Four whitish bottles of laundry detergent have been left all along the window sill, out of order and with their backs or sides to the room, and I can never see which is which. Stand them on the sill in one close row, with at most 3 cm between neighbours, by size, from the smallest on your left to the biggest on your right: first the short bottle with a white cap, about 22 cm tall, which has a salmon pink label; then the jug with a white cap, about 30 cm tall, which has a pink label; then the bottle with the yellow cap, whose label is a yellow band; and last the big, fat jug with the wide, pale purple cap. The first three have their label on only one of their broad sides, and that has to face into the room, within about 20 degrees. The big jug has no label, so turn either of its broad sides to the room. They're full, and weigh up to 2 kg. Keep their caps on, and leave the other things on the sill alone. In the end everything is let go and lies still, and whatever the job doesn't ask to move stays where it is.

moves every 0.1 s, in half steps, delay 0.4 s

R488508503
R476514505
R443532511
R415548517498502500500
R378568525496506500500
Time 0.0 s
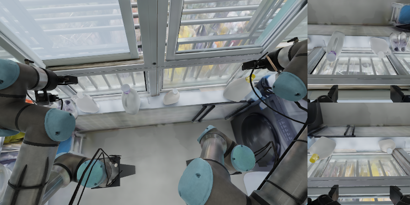C566 R609644355495590544400498493088 L402644337494589545401499489088

R350584529494510500500
R328598534492516500500
R316606535490520499500
R308610535488526499500
R304612534484530499500
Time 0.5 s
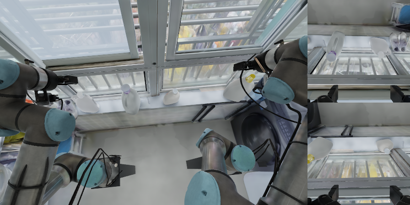C566 R598651358496590543400498494088 L402644337494589545401499489088

R302612534482534501500
R302612534482536501500
R301608536482536501500
R301610536482536501500
R301610536482536503500
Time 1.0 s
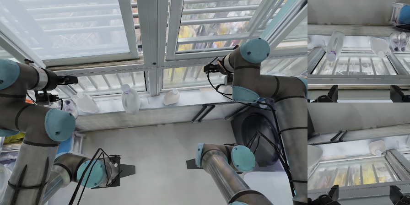C566 R570667363501593537400498507088 L402644337494589545401499489088

R301612536482536503500
R299612536482538503500
R299612536482538505500
R299612536482538505500
R302612534482536507500
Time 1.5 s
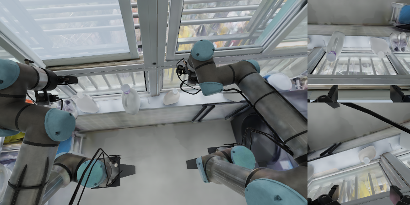C566 R541683369506596527403498526088 L402644337494589545401499489088

R302614534482536507500
R302614534481536509500
R301614536483536509500
R301614536483534509500
R301614536485532509500
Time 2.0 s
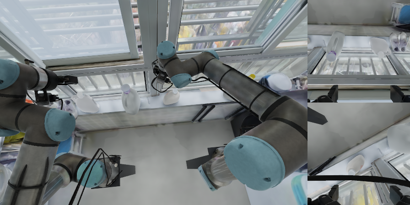C566 R511700375507598516410499544088 L402644337494589545401499489088

R299614536488528507500
R302614534490522505500
R302614534492518506500
R318604531494512504500
R332596528496508502500
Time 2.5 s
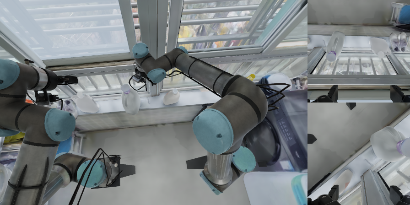C566 R481716381504600507420499559088 L402644337494589545401499489088

R366578522
R395562518
R431542510
R458526505
R478514503
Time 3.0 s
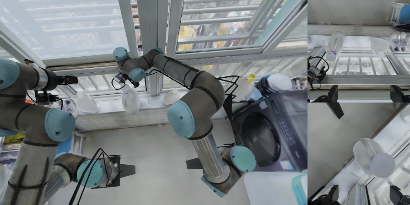C566 R454732386503600503424500565088 L402644337494589545401499489088

R488508499
R494504500
R496504498
hold
hold
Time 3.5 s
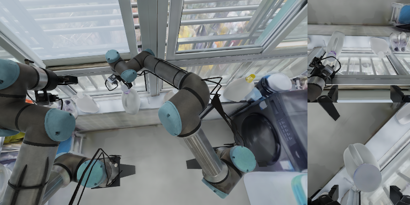C566 R446736387503600503425500566088 L402644337494589545401499489088

hold
hold
hold
hold
R498508502
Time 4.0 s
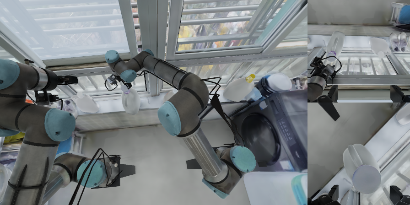C566 R445737387503600503425500566088 L402644337494589545401499489088

R496520504
R490546507500504502500
R485568509500506502500
R487584509500506502500
R490596507
R494586506
R498576504
R500562500
R502548500
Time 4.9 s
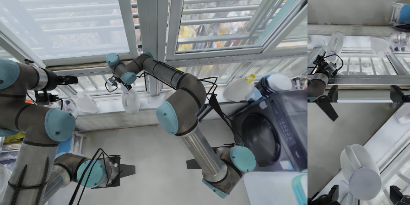C566 R444746388502600502426500567088 L402644337494589545401499489088

R502534500
R502522500
R502512500
R502508500
R502504500
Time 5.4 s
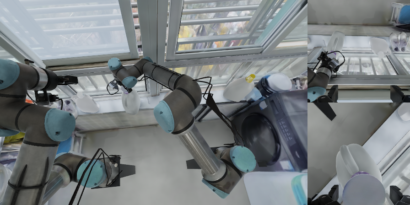C566 R443755389502600502426500568088 L402644337494589545401499489088

hold
hold
hold
hold
R500500500500502500460
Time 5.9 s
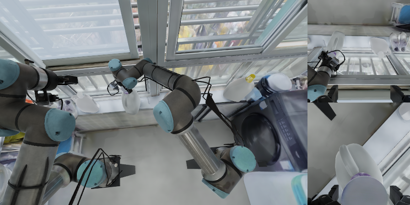C566 R443757389502600502426500568088 L402644337494589545401499489088

R500500500500502500460
R500500500500502500460
hold
R500500500500500500460
R500500500500500500460
R500500500500500500460
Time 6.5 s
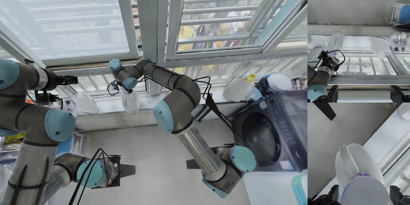C566 R443757389502600502427500568074 L402644337494589545401499489088

R500500500500500500460
hold
hold
hold
hold
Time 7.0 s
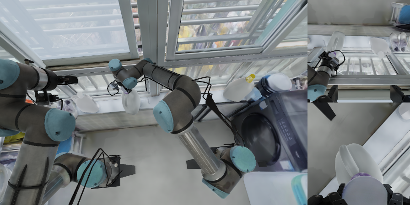C566 R443757389502600502427500568067 L402644337494589545401499489088

R500496498
R500494498
R500486496
R500480496
R500474494
R500468496
R498470498
R494472502
R494478502
R494482502
R494482502
R494482502
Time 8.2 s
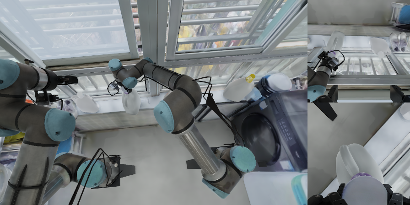C566 R444755388503600502427501568067 L402644337494589545401499489088

R494484502
R496488502
R498492502
R498496502
hold
hold
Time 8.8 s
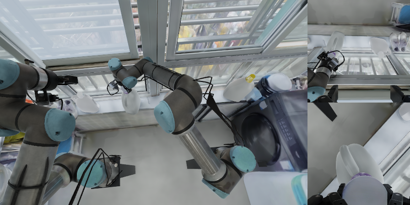C566 R444753387502600502427500568067 L402644337494589545401499489088

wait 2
R502504500
R502504500
R502504500
R512504493
R523504485
R550504467
R573498452500498500490
R604494430500486500490
R634492412498476502490
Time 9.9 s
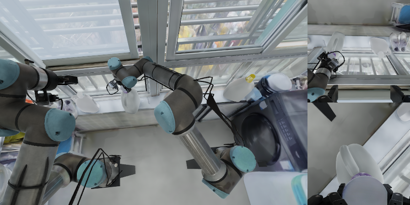C566 R444753387502600502427500568067 L402644337494589545401499489088

R657492395496450502490
R675492386494426504490
R687492385492402504490
R697494388492384504490
R704494398490372503490
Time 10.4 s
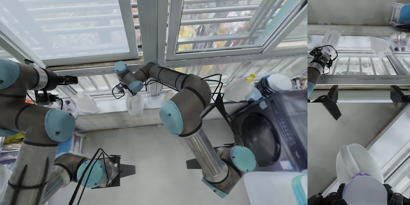C566 R458753378502600502422500563067 L402644337494589545401499489088

R712496409490366501490
R717496425490362499490
R722498437492360500490
R725498455494360500490
R728498470496358500490
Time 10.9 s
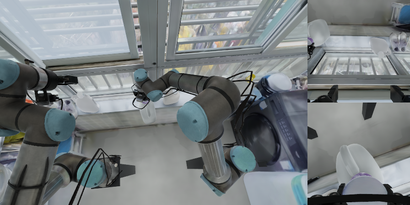C566 R487752362500600498401500512067 L402644337494589545401499489088

R729500484498364500490
R733500496500368500490
R736500506502388502490
R740500514504408504490
R735502528504436504490
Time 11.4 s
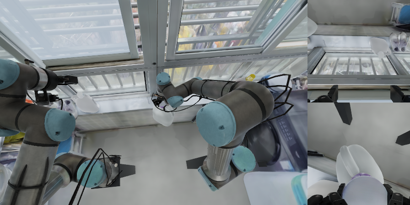C566 R519751356503600496417500444067 L402644337494589545401499489088

R728502540504460506490
R713504559504478504490
R702506576502490506490
R688506599502496504490
R679508617
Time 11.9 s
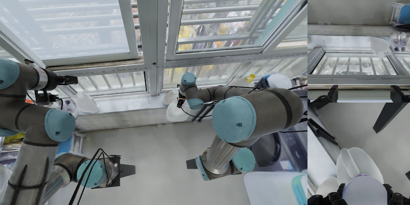C566 R554751359503600499454500411067 L402644337494589545401499489088

R662510636
R647510649
R624512644
R602510636
R578516611
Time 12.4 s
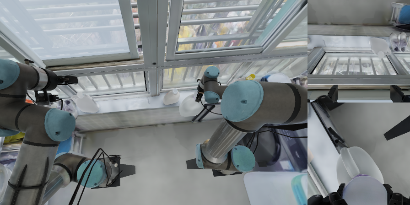C566 R583752373501600500457500410067 L402644337494589545401499489088

R557520588
R537524558
R522528535
R511522519
R506516508
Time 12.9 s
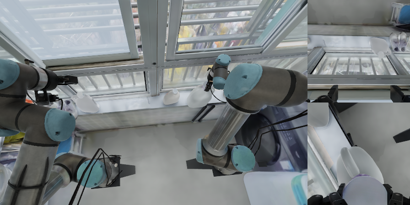C566 R599753394500600500457500410067 L402644337494589545401499489088

R504510504
R502506502
hold
hold
R500502496
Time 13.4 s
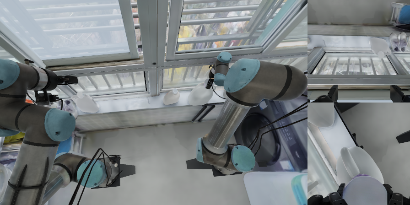C566 R602756398500600500457500410067 L402644337494589545401499489088

R500502496
R500502494
R500502494498500500521
R498502494498500500521
R498502494498500500521
R498502494498500500521
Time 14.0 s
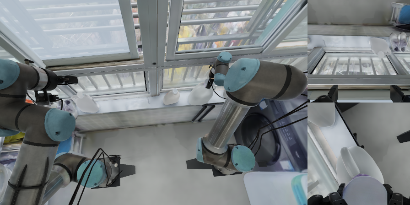C566 R602757399500600500457500410067 L402644337494589545401499489088

R498500496498500500518
R498500496
R498486496
R498474496
R498440494
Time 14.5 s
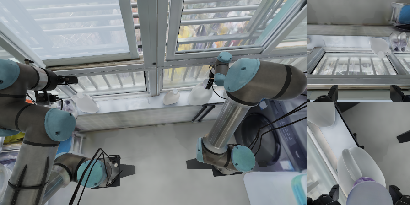C566 R602757398500600500457500409088 L402644337494589545401499489088

R498412494
R492400492
R489398489
R471422484
R455446481502502500500
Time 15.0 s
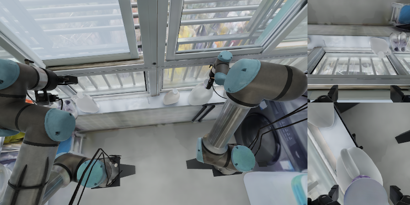C566 R602753398500600499457499410088 L402644337494589545401499489088

R421468473500512500500
R394486466500522500500
R356494461498546502494
R330500462496564502494
R324506467496576504489
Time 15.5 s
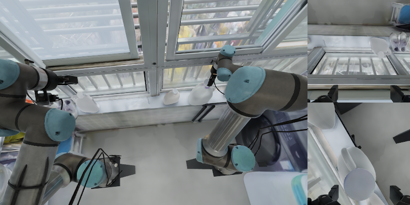C566 R598741396500600499457500410088 L402644337494589545401499489088

R323510475496580504489
R330534488496582504489
R336556500498584506490
R347590515498584506493
R356618527498584506494
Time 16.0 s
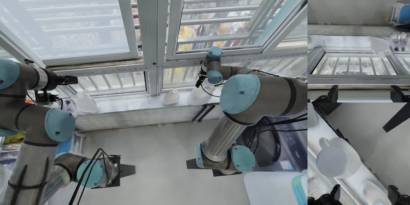C566 R576740391499600498433498426082 L402644337494589545401499489088

R378628533498568504500
R396630534498552504500
R422610529500532502500
R443590523500518502500
R463560516500508502500
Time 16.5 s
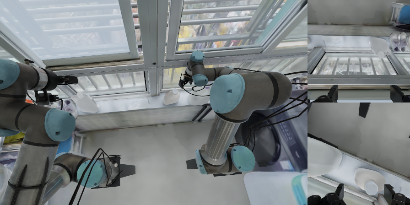C566 R553752392495600498408495461071 L402644337494589545401499489088

R477536509
R486520505
R492510504
R494504502
hold
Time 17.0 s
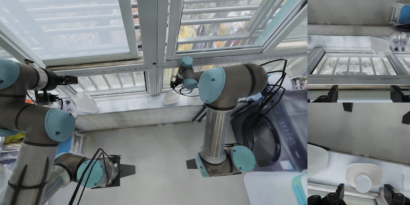C566 R543766396494600498404494474071 L402644337494589545401499489088

hold
hold
hold
hold
hold
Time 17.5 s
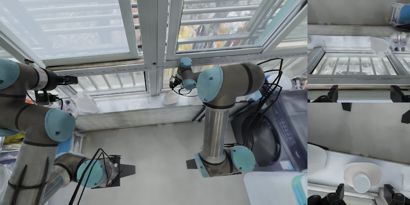C566 R542767396494600498404493474071 L402644337494589545401499489088

R502508502
R502518504502502498500
R502538508
R499558512
R499570512500504498500
R497576512
R498568508
R498558506
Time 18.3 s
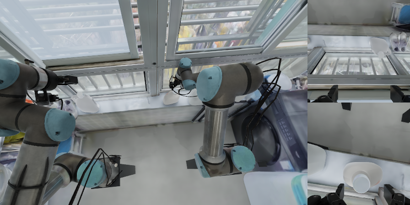C566 R542770397494600498404494474071 L402644337494589545401499489088

R500546502
R500538502
R500526500
R500516500
R500510500
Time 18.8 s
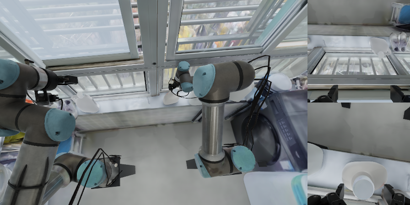C566 R541780398494600498403494476071 L402644337494589545401499489088

R502504500
hold
hold
hold
hold
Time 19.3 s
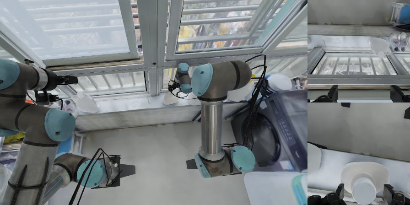C566 R541783398494600498403494476071 L402644337494589545401499489088

hold
R500500500500500500460
R500500500500500500460
R500500500500500500460
hold
R500500500500500500460
R500500500500500500460
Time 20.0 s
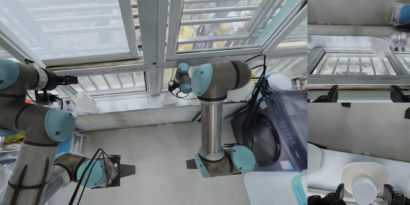C566 R541783398495600498403494476071 L402644337494589545401499489088

R500500500500500500460
R500500500500500500460
R500500500500500500460
hold
hold
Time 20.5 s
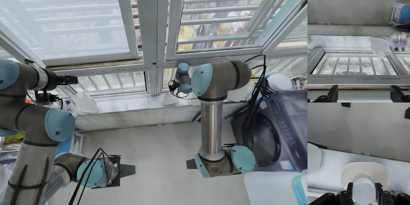C566 R541783398495600498403494476041 L402644337494589545401499489088

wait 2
R500498500
R500494498
R500486498
R500480496
R500474496
R500472496
R500478496
R500484498
R500490500
R500492500
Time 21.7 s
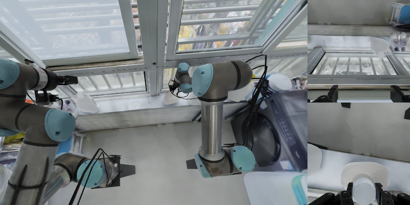C566 R542782398495600498403494476041 L402644337494589545401499489088

R500494500
R500496500
hold
hold
hold
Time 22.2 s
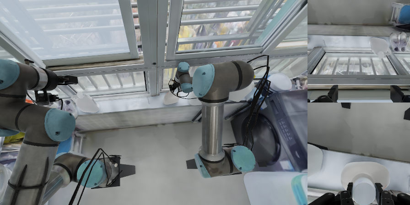C566 R542780398495600498403494476041 L402644337494589545401499489088

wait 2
R486500497
R474500492
R445498483500494500490
R419498475500486500490
R400496470500462500490
R390498465500440500490
R388498463500410500490
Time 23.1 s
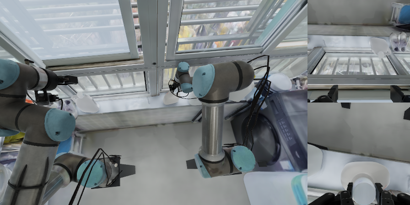C566 R540780397495600498403494476041 L402644337494589545401499489088

R390500461500386500490
R394500464500366500490
R396500464498354500490
R396500466498346500490
R396500466498340500490
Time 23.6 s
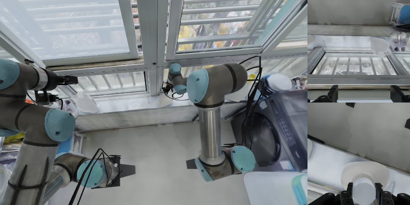C566 R525779392495600497414495449041 L402644337494589545401499489088

R396502468500338500490
R398502468500338500490
R398502470500338500490
R398502470500338500490
R396500472500336498490
